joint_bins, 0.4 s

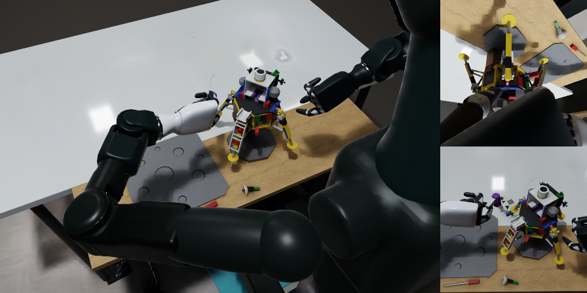R joints -96 -68 109 -31 -99 0 -16, 366 -105 237, 48 45 -75, -64 77 4, 31, tips -29 55 215, -22 102 208, -28 67 143, -46 80 131, -69 89 130. L joints -56 53 -53 7 123 -2 64, 468 103 236, 57 -69 -45, -72 -68 13, 12, tips 9 77 217, 3 111 213, 16 73 153, 34 84 140, 58 94 142. Camera -140 383 901, 56 -28 -78, -45 -89 0

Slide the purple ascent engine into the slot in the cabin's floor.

128 128 128 128 128 128 128 97 128 128 128 128 128 128 128 128 128 128 128 128 128 128 128 103 117 119 126 124 113 146 0 128 128 128 128 128 128 128 128 128 128 128 128 128 128 128
